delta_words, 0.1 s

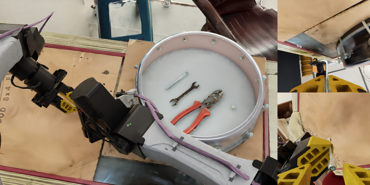R -148 707 348, -52 68 52, 21 69 -69, 39. L -180 746 377, 64 72 -29, 57 -18 80, 4. Camera 888, -2 87 49, 100 3 0

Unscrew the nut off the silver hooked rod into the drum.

R left 2 down 9 away 1 tipnear 1 open 1 L right 0 close 4
